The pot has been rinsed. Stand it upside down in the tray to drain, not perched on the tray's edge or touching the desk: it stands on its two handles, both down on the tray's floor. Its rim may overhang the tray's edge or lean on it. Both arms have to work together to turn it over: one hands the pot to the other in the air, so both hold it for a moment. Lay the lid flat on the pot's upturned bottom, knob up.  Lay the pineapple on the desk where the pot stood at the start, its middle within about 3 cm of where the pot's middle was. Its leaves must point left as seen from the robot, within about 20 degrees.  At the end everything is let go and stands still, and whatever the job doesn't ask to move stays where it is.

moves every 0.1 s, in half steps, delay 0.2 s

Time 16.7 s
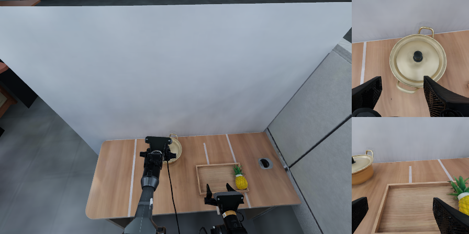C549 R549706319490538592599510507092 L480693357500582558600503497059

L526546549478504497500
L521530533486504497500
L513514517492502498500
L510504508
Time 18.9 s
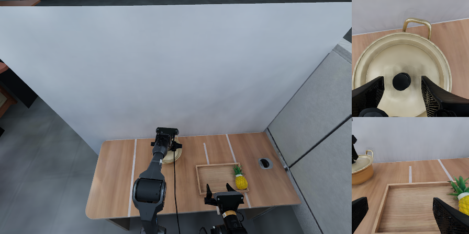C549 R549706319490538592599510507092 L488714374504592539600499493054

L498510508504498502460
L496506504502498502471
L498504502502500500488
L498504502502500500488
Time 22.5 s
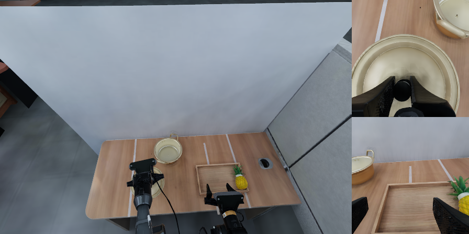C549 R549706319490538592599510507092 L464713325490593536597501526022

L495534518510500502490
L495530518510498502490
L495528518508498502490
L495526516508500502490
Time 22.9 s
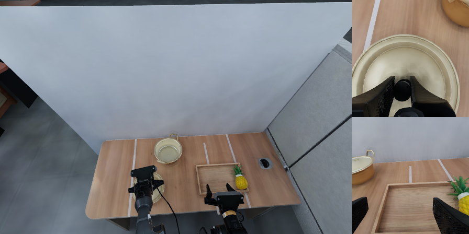C549 R549706319490538592599510507092 L463724324490592537597500526022

L497522516508500500490
L497518516506500500490
L495506516506500502531
L495494518506500502531
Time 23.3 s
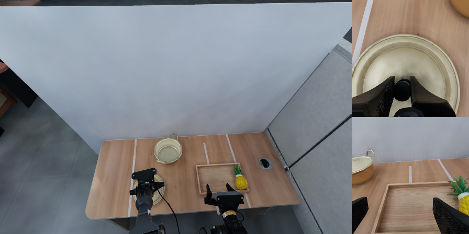C549 R549706319490538592599510507092 L463730324490592538596500526022

L495490516506500502520
L495490514
L497490512
L497488512
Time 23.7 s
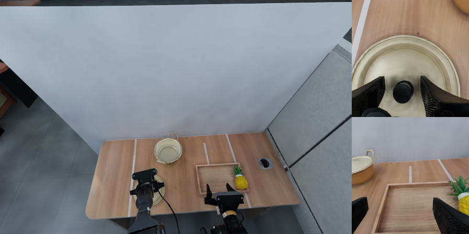C549 R549706319490538592599510507092 L463732324490592539597500526051

L497490512
L498490510
L500490510
L500492508
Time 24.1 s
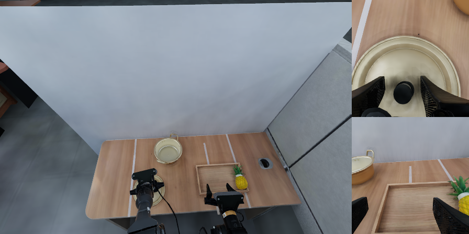C549 R549706319490538592599510507092 L463732324489592539596500527051

L500496504
hold
hold
R504500500496502496500 L500486500
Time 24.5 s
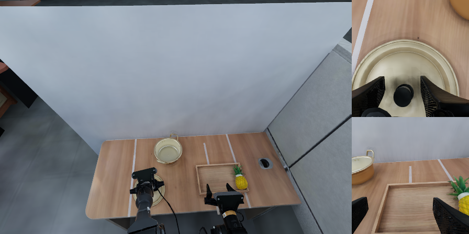C549 R549706319490538592599510507092 L463731325489591540596500527051

R510500502494504494500 L500472500
R522498505485506483500 L502440506502502500500
R534492508477510475500 L504416510500504500500
R548488512467510467500 L516410545508512500507
R557490515462510460500 L527414575514520501507
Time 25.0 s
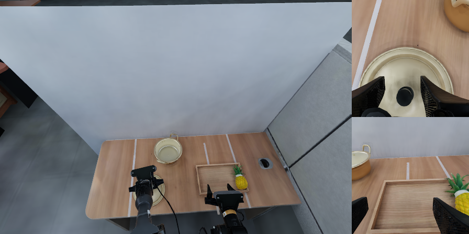C549 R550707319493544590600506505092 L462724328488590542596500527051

R565494515454508460500 L539426602520524501510
R569498515450506462500 L545440614520526501507
R573504515445502468500 L555458623518528499509
R577508518443498471500 L560466629518528501507
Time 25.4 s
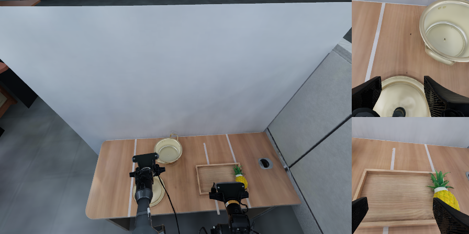C549 R559707320508563577599487500092 L466709342492584553599499516062

R581514516443492481500 L568480631518528501510
R579520516444490491500 L574490629516528499507
R572522511452488498500 L581506624512526499509
R564524509458488502500 L585516620512526501507
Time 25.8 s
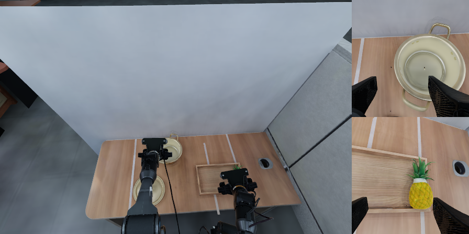C549 R572708323518583553596474508092 L476703363501578562600499500075

R548518504470492505500 L579524602510522500507
R534512502480494505500 L570528585508518500505
R518504501492496504500 L551524558504512500500
R508500502 L534518540504508500500
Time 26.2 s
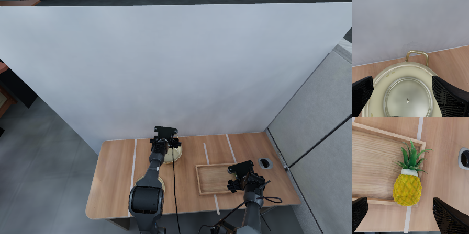C549 R582713324515593532596478519092 L489706382510574566599499486085

R504498504 L517510521
R504496504 L508506510
R504496502 L504504504
R504496504 L502504504
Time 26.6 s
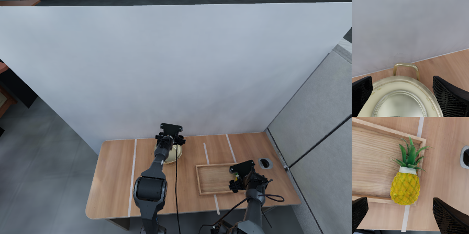C549 R583714324513594530596480521092 L495709388513573567598500481087

R502498502 L502504502
L500504502
L500504502
hold
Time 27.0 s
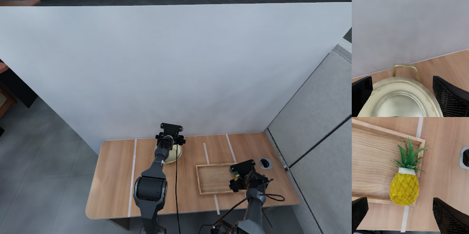C549 R583713324513594530596480521092 L495709389513573567598500481087

hold
hold
hold
R504508504500508500500 L502508508
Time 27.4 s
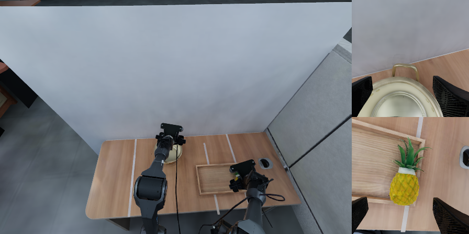C549 R583713324513594530596480521092 L495709389513573567598500481087

R506518506502514500500 L503516514
R511540515502520500500 L507526524
R515560521504522498500 L511532531
R513568519502514498500 L512534535500502500500
R511564519502506498500 L510534535
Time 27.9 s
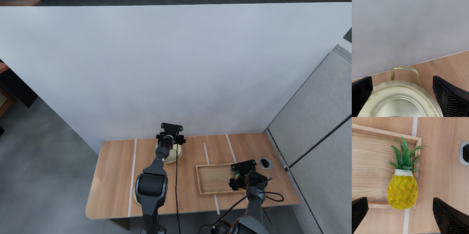C549 R584717326514594530598481512092 L496712392513573567598500481087

R507552516 L509528528
R505542514 L507524522
R502526508500498496460 L505512514500502500460
R500514502500498496460 L504504506500502500460
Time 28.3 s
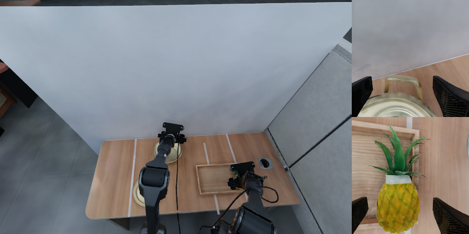C549 R586726329516594529598482506092 L497718397514573567598500481087

R498506498500498498460 L502500502500500500464
R496506498500496498478 L500498500500500500483
R496506498500496498483 L500498500500500500484
R496504498500496498484 L500500500500500500484
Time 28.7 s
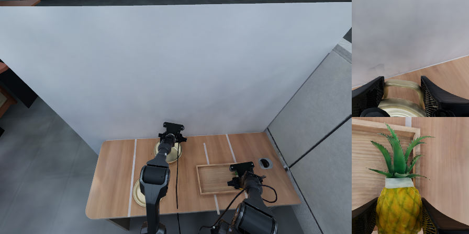C549 R587728329516594529598481506053 L498719398514573567598500480052

R496504496500498498484 L500500500500500500484
R496504496498498500484
R496504496
R496504496
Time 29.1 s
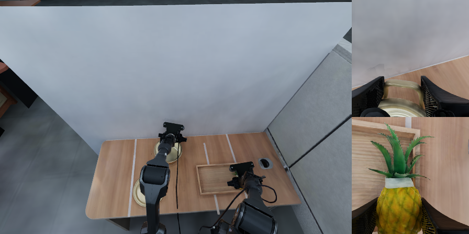C549 R587728330517594530598480507053 L498719398514573567598500480052

R498504496
R498504496
R498504496
R498504496
R498502496
R498502496
R498502496
R498502496
R498502496
R498502498
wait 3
R498488498 L500486500
R500476500 L500474500
R498438502 L492440494498498498490
R501402512502496498490 L483410487496496496490
R492380550508484496490 L449394468494488492490
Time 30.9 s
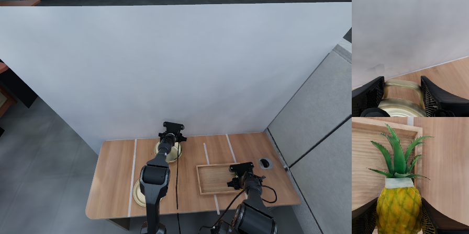C549 R586728328516595528598481508053 L498718399514573566598499480052

R482376585510472496490 L416394452491480486490
R459402614510456498490 L395414429487474479490
R440428629508448498490 L392432413485472473490
R422454633508442500490 L405440396487474469490
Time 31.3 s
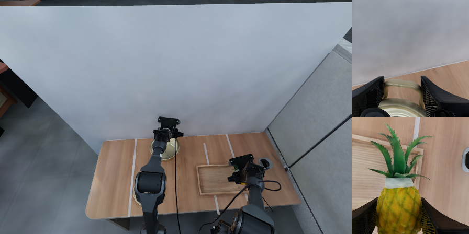C549 R583714333512596526597483519053 L490703394513575565599494487052

R410462632508442500490 L415446384487476467490
R398466624508442502490 L435442377492480464490
R391468617508442502490 L450438376496482462490
R383472607510444502490 L471440387500488464490
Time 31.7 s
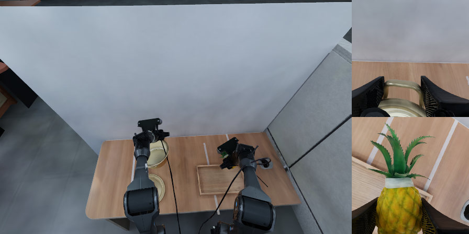C549 R570710352501597526585485550053 L473692379515576563597477504052

R377476601510444502490 L489446399503492468490
R370478588510446504490 L501462426503496476490
R364480580510446504490 L508474446503498482490
R357484568510446506490 L511488468501500488490
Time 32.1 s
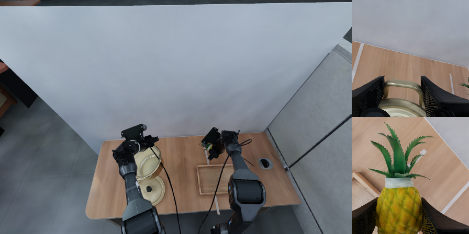C549 R550710367491597523564488576053 L465681363522572566591460513052

R353486559510446506490 L511496480500502492490
R352488547510448506490 L509500486498502494490
R350490537510448506490 L509500488
R349492525510450508490 L509500488
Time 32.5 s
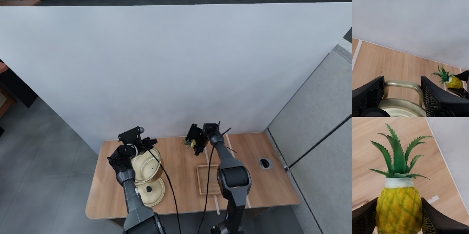C549 R528713375482597517537491593053 L466678359525570567589456513052

R347496517510450508490 L509500488
R359506510510454508490 L506500490
R372516504510460510490 L504500494
R412522506510474508490
